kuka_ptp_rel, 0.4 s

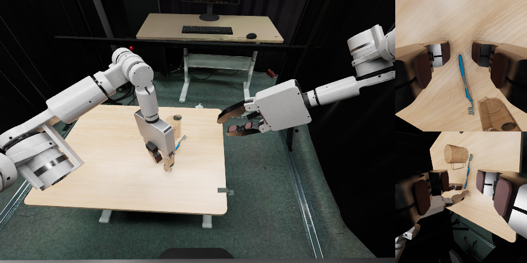R joints 30 87 78 74 -107 -66 142, 570 -115 203, 22 76 -61, -18 -58 -79, 61. L joints -145 -93 144 -65 139 -103 -12, 517 145 11, 0 0 -100, 66 75 0, 51. Torso joints 138. Base. Camera 63 -2 732, 67 -1 -74, -1 -100 1

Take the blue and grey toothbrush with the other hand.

R: GRIP(61.1)
L: PTP_REL {A1 -1.47, A2 -2.44, A3 -0.85, A4 4.79, A5 1.07, A6 0.62, A7 -1.85}
L: GRIP(50.9)
